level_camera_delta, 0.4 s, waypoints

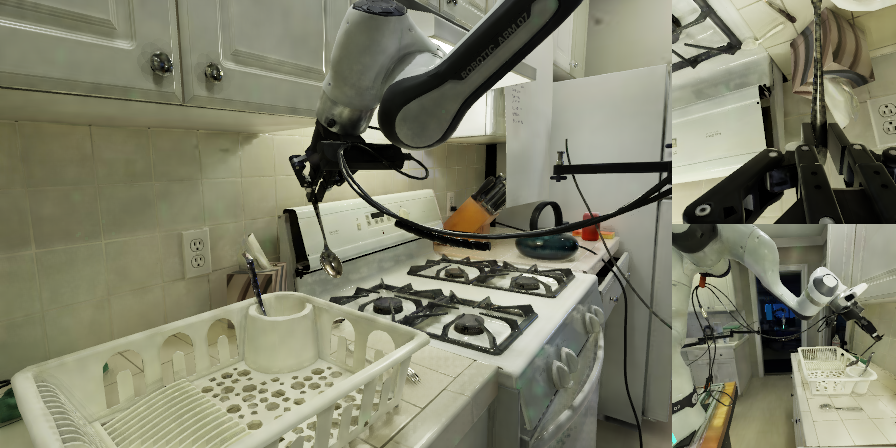R -40 56 747, -30 75 59, -90 -2 -43, 13. Camera 365, 0 15 99, 100 2 0

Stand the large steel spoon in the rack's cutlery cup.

R424489500525489510487
